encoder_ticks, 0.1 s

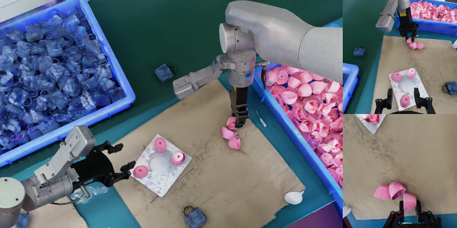R joints 89 33 -130 -65 48 32 68, 385 -262 27, -38 11 -92, 88 -28 -39, 21. L joints -33 46 46 -98 -35 29 -51, 395 28 134, 8 -84 -53, -98 -17 12, 41. Camera 169 26 1011, 29 -14 -95, -45 -89 0
3056,2427,573,1313,2596,2414,2816,21,1669,2574,2574,931,1651,2383,1468,41

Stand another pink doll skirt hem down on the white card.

3084,2441,573,1288,2591,2423,2829,12,1649,2546,2589,958,1656,2381,1444,43
